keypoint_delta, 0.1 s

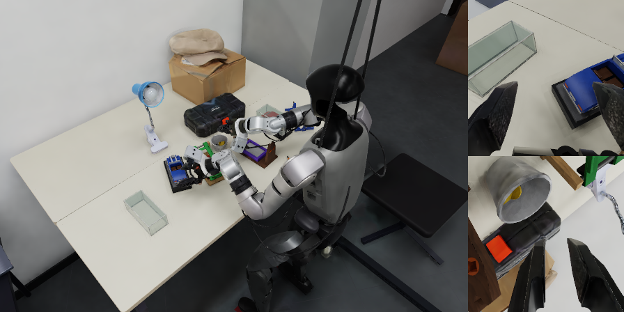R -46 862 1005, -73 53 44, -68 -60 -41, 21. L -176 871 780, -88 47 6, 10 6 99, 73. Camera 961, 0 71 71, 100 0 0

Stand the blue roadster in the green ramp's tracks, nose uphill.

R500500500497497498503503502 L492498488530512530496511546
